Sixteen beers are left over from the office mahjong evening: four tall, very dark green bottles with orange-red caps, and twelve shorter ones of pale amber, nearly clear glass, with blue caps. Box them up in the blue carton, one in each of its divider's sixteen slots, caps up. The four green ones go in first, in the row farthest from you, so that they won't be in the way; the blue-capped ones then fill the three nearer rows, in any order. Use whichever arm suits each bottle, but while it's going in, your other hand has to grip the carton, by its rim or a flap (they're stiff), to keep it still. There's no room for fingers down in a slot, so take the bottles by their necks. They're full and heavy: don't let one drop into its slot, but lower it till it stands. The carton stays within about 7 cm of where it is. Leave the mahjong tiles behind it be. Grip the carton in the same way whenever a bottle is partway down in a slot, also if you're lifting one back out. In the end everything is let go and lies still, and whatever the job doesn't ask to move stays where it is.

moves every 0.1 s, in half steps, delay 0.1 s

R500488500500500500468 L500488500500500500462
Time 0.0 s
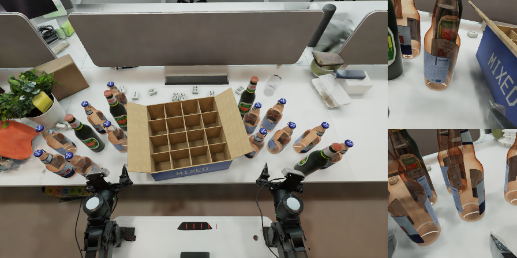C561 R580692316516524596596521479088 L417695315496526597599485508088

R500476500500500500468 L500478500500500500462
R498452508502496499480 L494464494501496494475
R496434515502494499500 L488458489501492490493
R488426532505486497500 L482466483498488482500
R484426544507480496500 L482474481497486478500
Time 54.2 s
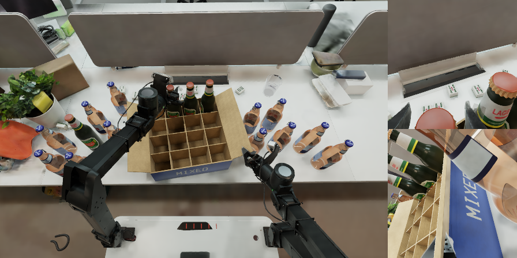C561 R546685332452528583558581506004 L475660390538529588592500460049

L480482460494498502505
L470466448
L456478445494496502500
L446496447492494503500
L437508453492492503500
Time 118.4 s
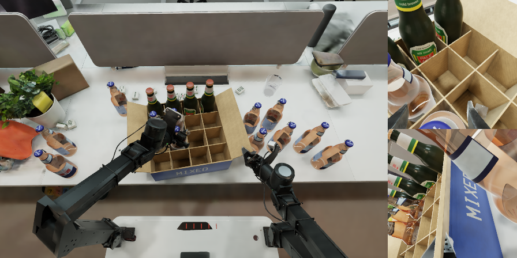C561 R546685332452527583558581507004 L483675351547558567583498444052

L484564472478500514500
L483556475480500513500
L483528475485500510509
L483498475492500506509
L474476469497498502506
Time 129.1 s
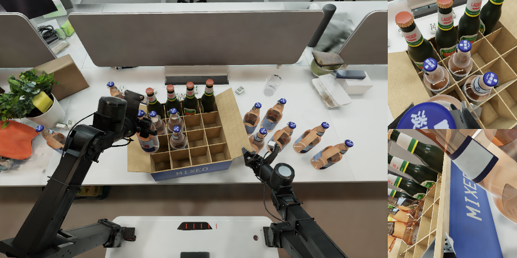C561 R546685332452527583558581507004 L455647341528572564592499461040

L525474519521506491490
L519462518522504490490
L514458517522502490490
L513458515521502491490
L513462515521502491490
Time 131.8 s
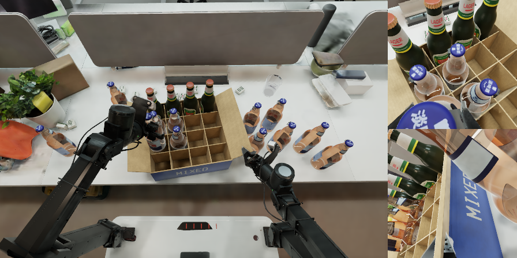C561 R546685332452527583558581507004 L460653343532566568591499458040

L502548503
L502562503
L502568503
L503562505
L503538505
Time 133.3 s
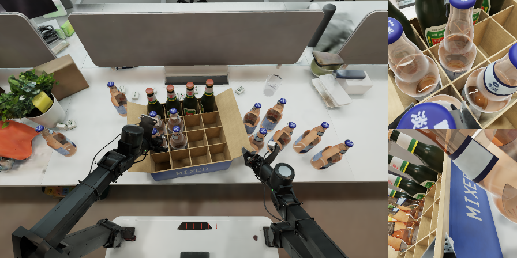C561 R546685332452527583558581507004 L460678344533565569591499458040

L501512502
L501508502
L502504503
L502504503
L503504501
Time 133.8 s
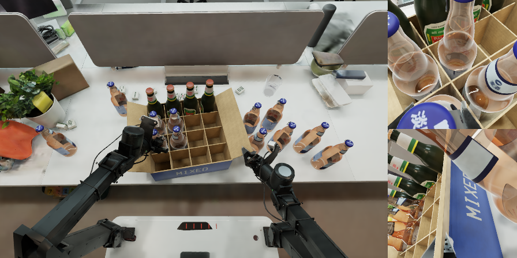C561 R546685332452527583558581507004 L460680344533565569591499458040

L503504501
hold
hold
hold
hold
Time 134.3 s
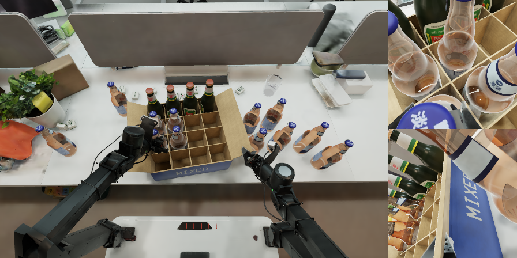C561 R546685332452527583558581507004 L460680344533565569591499458040

hold
L499512498
L498524497497500502490
L498520497497500502514
L497516495495500503513
L497516492495500503511
L490542478482500509500
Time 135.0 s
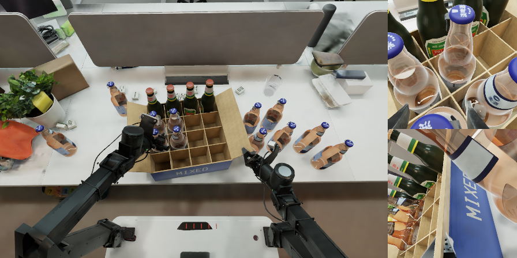C561 R546685332452527583558581507004 L462676347535558574591499458051

L487558473476500511500
L486560471476500511500
L488552475479500509500
L488526472486500507510
L489500473491500504510
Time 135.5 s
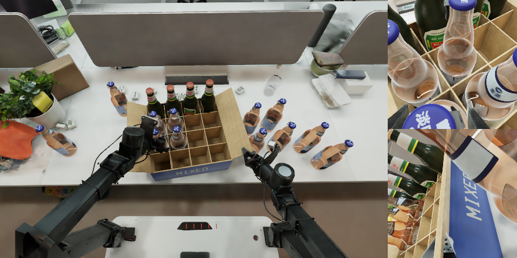C561 R546685332452527583558581507004 L461681344533563570591499458055

L479478466497498502506
L470466460
L452474460497492502500
L438486465495488503500
L431494472494484502500
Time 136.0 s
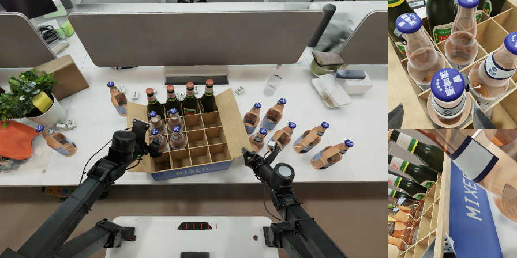C561 R546685332452527583558581507004 L454674338531563571592499461061

L427502474494482502500
L425506481494482502500
L425506485494482502500
L427504489496480501500
L428506490496480501500
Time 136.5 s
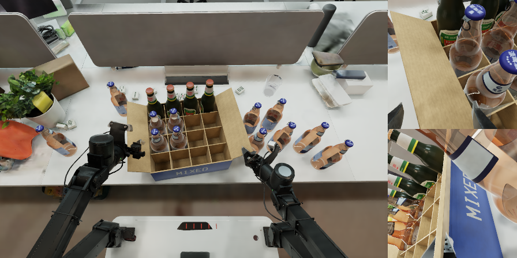C561 R546685332452527583558581507004 L436671335519563575597499477061

L427506491496480501500
L426506494496480501500
L428506493496480501500
L429504495496480501500
L429502495496480501500
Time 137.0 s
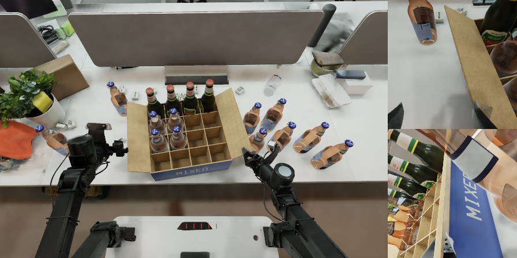C561 R546685332452527583558581507004 L418671334504563577600499495061

L428502497496480501500
L427502496497480499500
L428502497497480499500
L430498499497482499500
L430496499500482500500
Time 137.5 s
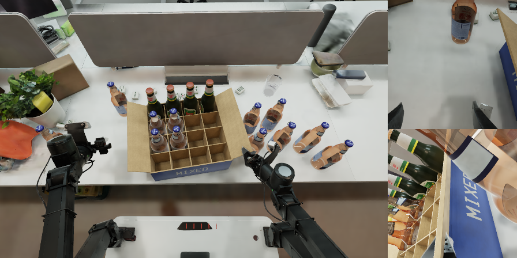C561 R546685332452527583558581507004 L401671333490565576599499514061

L430498499500482500500
L428498500500482500500
L429496502500484500500
L428496500500484500500
L428496500500484500500
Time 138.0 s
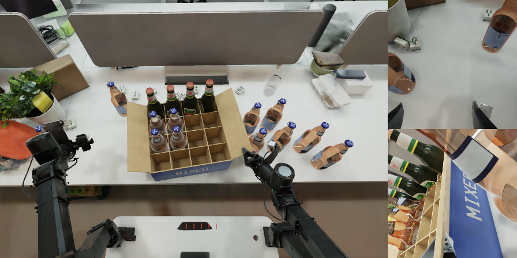C561 R546685332452527583558581507004 L383670333478564573596499529061

L428496500500484500500
L429496502500486500500
L433496501499486498500
L457498500499492498500
L466498499500494500500
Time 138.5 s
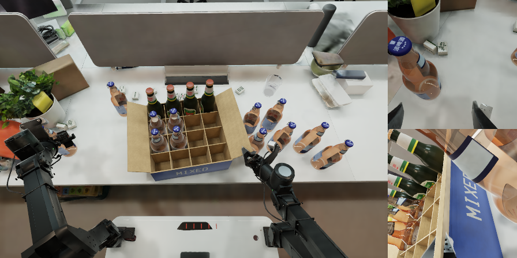C561 R546685332452527583558581507004 L366669333468565569590499543061

L466500499500494500500
L464498500500492500500
L470498498499494498500
L480498499
L484500498499496498500
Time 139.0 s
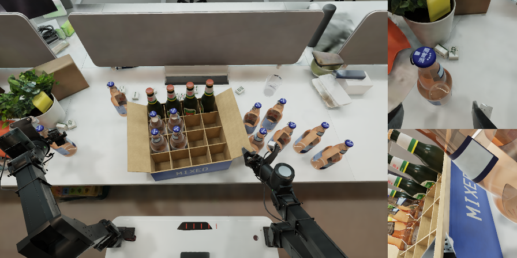C561 R546685332452527583558581507004 L359668334465564568589499547061

L489504498
L486504497499496498500
L483502497
L482500498500496500500
L486498497
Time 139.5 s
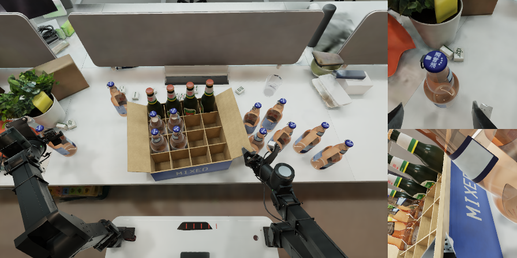C561 R546685332452527583558581507004 L356669333463564567587499549061

L494500499
hold
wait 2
L496506505
L493512512
L485524524
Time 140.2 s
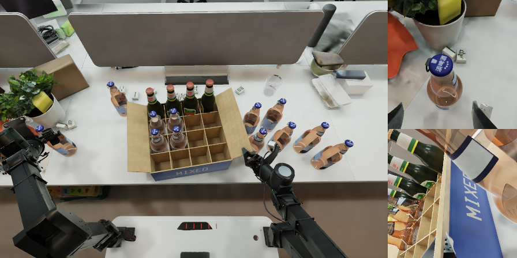C561 R546685332452527583558581507004 L354669334463564567587499549061

L479532533
L473538539
L472536541
L473532539
L475530538
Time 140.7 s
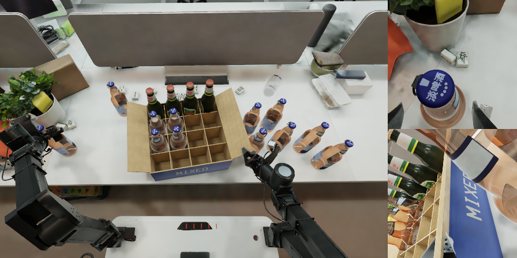C561 R546685332452527583558581507004 L349678342464565566587499549061

L483522528501498502495
L488514518501498502495
L493502507501498502460
L495498503500498500460
L498498501500500500460
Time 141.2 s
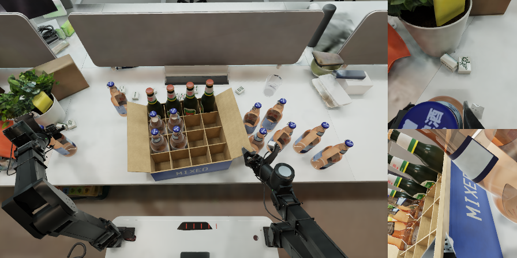C561 R546685332452527583558581507004 L346682347463565567587499549043

L500498500500498500460
L500498500500498500460
L499498498500498500460
L495460503509500506490
L492420510516500513490
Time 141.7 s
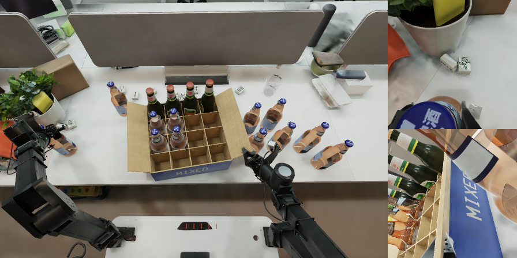C561 R546685332452527583558581507004 L346682347463565566587499549040

L504400507515502512490
L515382504515504512490
L541362504516510513490
L565354504519516514490
L573370501518518512490
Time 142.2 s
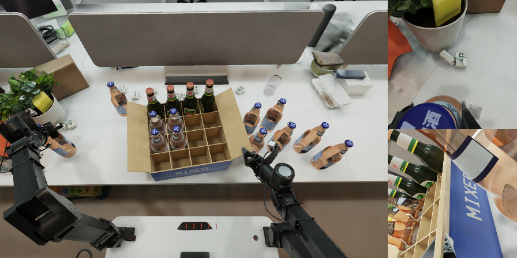C561 R546685332452527583558581507004 L352673343465568564587499549040

L572390503517518510490
L562406502514516510490
L558408500514514510490
L555406499516514513490
L556404501518514512490
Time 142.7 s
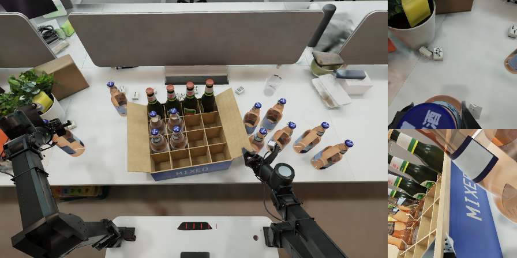C561 R546685332452527583558581507004 L368661340473569567592497540040

L556408501518514512490
L558410500517516510490
L559414499517516510490
L561414498517516510490
L561416498518518509490
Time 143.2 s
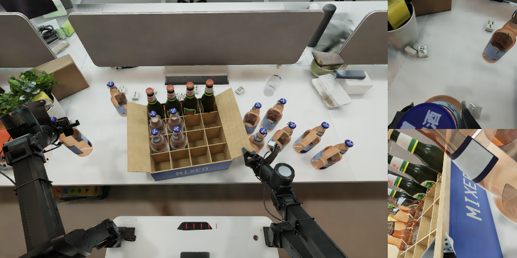C561 R546685332452527583558581507004 L382652337479570568595498531040

L563418497518518509490
L563420497517518508490
L565422497517518508490
L565424497519520507490
L564426495518520505490
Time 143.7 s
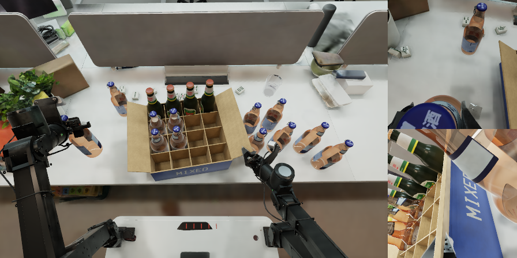C561 R546685332452527583558581507004 L399643334490570570599498517040

L564428495519520504490
L567430496519522504490
L569434495519522504490
L570436496518524502490
L572440495518524502490
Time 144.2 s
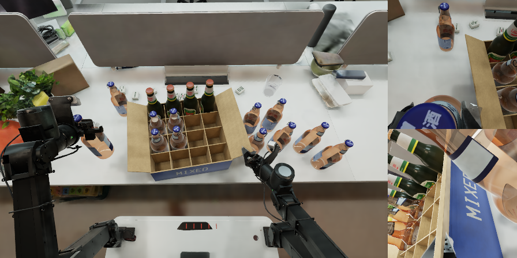C561 R546685332452527583558581507004 L413637330500570571600498502040

L572444495520524501490
L572448495520524501490
L573452497519526499490
L574456499519526499490
L574458499519526497490
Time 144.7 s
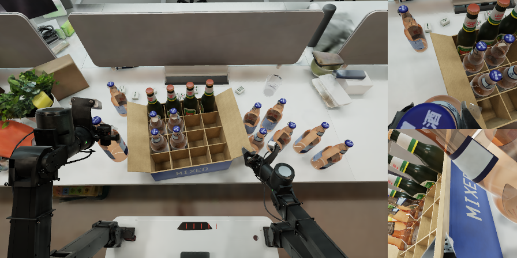C561 R546685332452527583558581507004 L431635327515571569598499480040

L574464499519526497490
L575468500518526495490
L574474503518524495490
L575474508520524494490
L575474512522522493490
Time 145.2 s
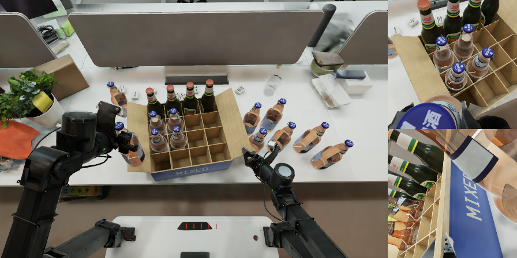C561 R546685332452527583558581507004 L446637324528572564592498461040

L577474514521522491490
L579478517521520491490
L580480519519520489490
L579480521519518489490
L579478521518518488490
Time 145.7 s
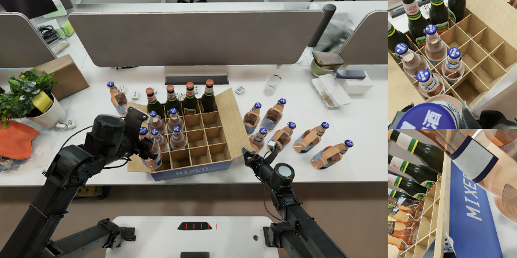C561 R546685332452527583558581507004 L464642323540572557583499444040

L579480524520516487490
L573480523520514487490
L553472522518510488490
L544470523517506486490
L539470522517506486490
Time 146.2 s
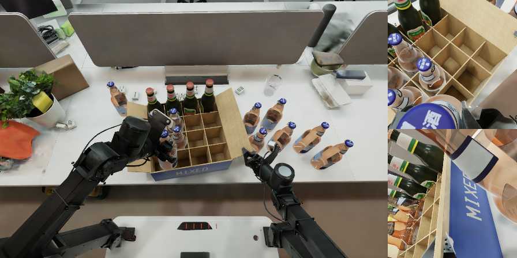C561 R546685332452527583558581507004 L476648324545572553577498436040

L541470521517506486490
L541468518517506486490
L536464517517506486490
L528464517519504485490
L524466518517502486490
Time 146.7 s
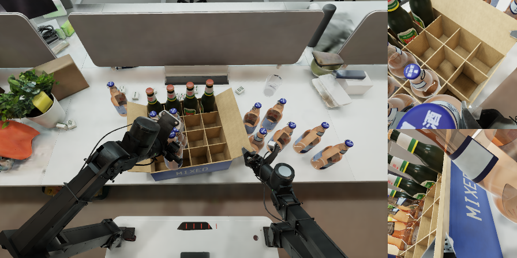C561 R546685332452527583558581507004 L481651325547572551575499433040

L523466516517502486490
L523464516517502486490
L521464517517502486490
L518462517517502486490
L516462513515502487490
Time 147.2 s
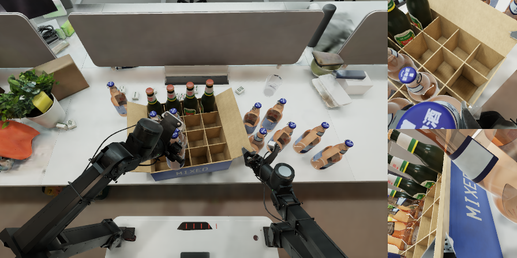C561 R546685332452527583558581507004 L483653326548571552574499433040

L514462510514502488490
L514462510514502488490
L514462510514502488490
L514462510514502488490
L511464509512502489490
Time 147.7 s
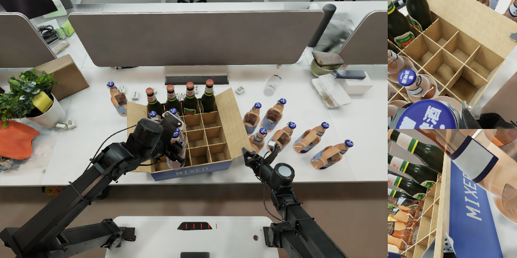C561 R546685332452527583558581507004 L484653327549569553574499433040

L508468509511500491490
L505478504507500493490
L502484503505500497490
L501490502
L501496502
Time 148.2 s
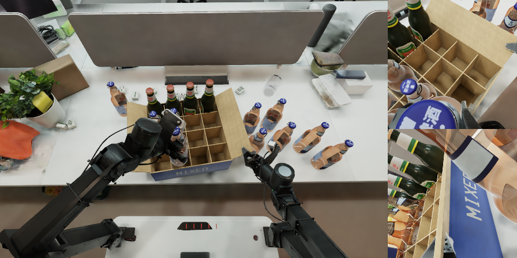C561 R546685332452527583558581507004 L485649328552565555574499432040

hold
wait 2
L501506502
L502514499503500498490
L502522499
L499526498
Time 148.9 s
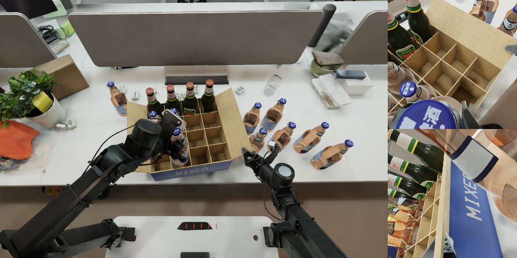C561 R546685332452527583558581507004 L485650328553564556573499432040

L498532501
L499534503
L501552502
L501566502
L501574502
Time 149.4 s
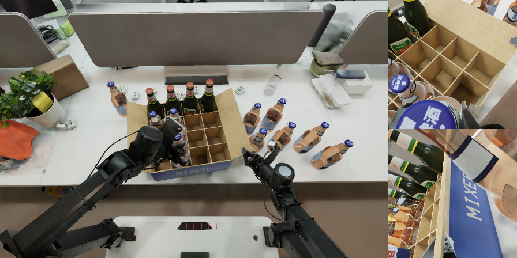C561 R546685332452527583558581507004 L485659327553564556573499432040

L501566502
L502542503
L502532503
L501528502
L501530502
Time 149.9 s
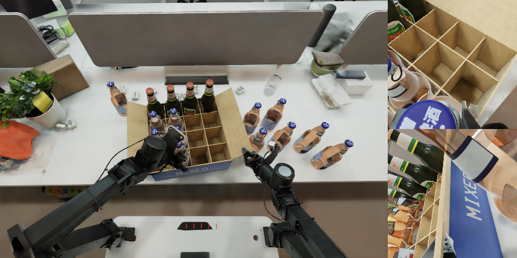C561 R546685332452527583558581507004 L486672328552564556573500432040

L500528500
L500522500
L500516500
L500518500
L500520500
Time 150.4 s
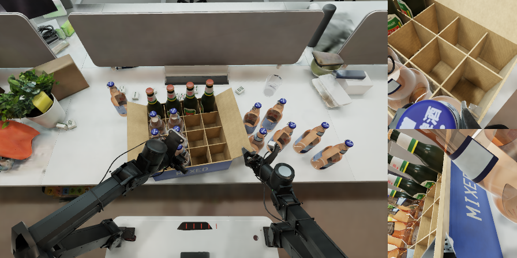C561 R546685332452527583558581507004 L486676328552563557573500432040

L500522500
L500522500
L500516500
L500510500
L500508500
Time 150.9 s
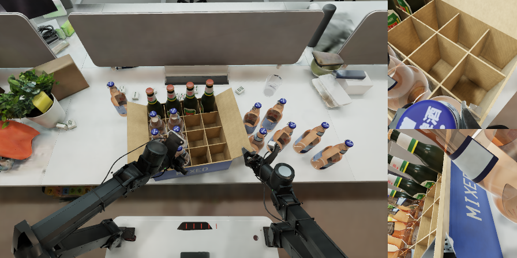C561 R546685332452527583558581507004 L485679328553563557574500432040

L502508499
L502508499
L499508498
L499508498
L499506498
hold
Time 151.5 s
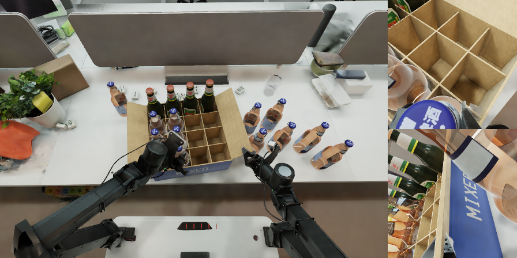C561 R546685332452527583558581507004 L485680327553564556573499432040

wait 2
L499512498498500501490
L498526497495500503490
L498522497495500503514
L498512497497500502513
L497514495497500502511
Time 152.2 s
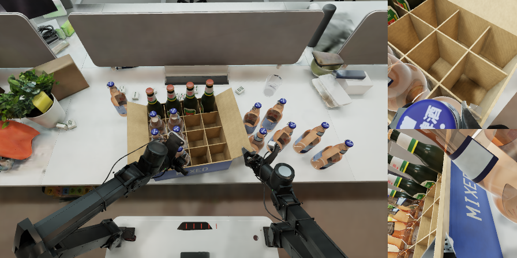C561 R546685332452527583558581507004 L487677330556558559573499432051

L486542483486500512500
L480560477481500518500
L480562477481500518500
L481554479482500517500
L480526477488500511509
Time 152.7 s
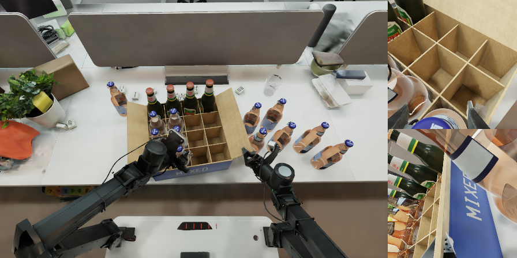C561 R546685332452527583558581507004 L487678329555559559573499432052

L479498476493500507509
L468474471497498502505
L457464468
L442464479497490502500
L433472490495486503500
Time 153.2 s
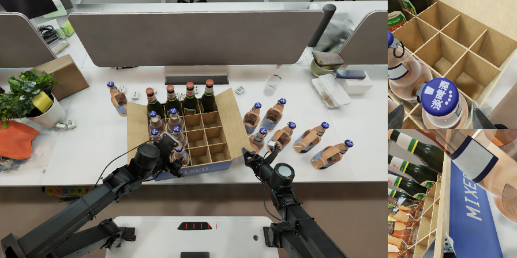C561 R546685332452527583558581507004 L480674324553562558574499433060

L426480501496482505500
L427482510495480503500
L431482520495480503500
L433482526495480503500
L435484529497480502500
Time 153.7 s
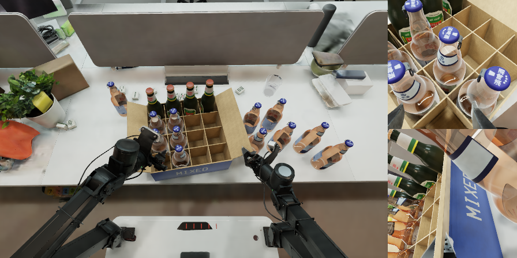C561 R546685332452527583558581507004 L464667327543563565584499446060

L439488534497480502500
L442492539497480502500
L443492541497480502500
L445494544497482502500
L446496546496484501500
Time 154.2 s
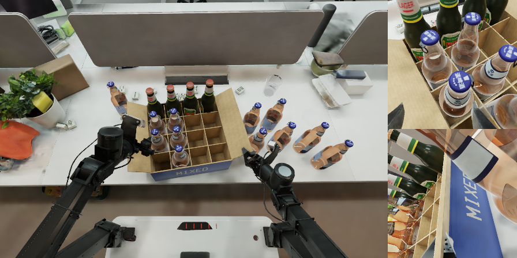C561 R546685332452527583558581507004 L448663338529563572593499463060

L446500548496484501500
L447500550497484502500
L451502552498486501500
L452502554500488500500
L452504554500488500500
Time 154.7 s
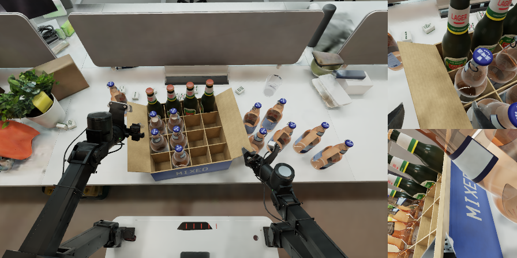C561 R546685332452527583558581507004 L437663349520564574597499475060

L453504556500488500500
L454504557498490501500
L454506557498490501500
L456506556500492500500
L456508556500492500500
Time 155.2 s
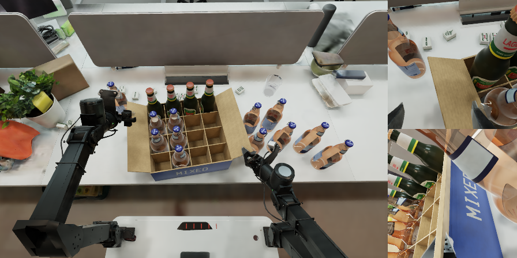C561 R546685332452527583558581507004 L425665363512564575599499485060

L456506556500492500500
L456506556500492500500
L456508556500492500500
L458508552500494500500
L472506533
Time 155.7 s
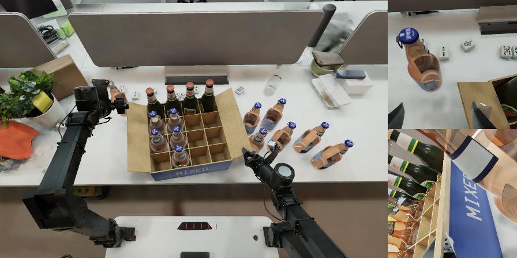C561 R546685332452527583558581507004 L415667377507564576600499492060

L477504527497496499500
L479502526
L478506524497496499500
L481510518
L488506511497498499500
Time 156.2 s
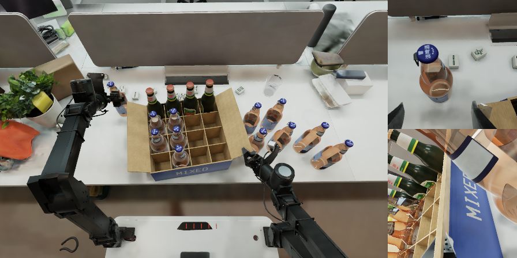C561 R546685332452527583558581507004 L409667384504564577600499495060

L490504507
L491504508497498499500
L491506508
L490508507496498501500
L488508508
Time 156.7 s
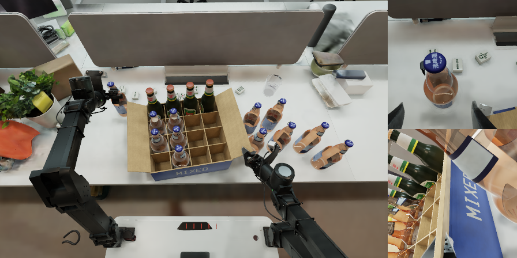C561 R546685332452527583558581507004 L407667388503563577600499496060

L492506506497498499500
L493506500
L498504497
hold
hold
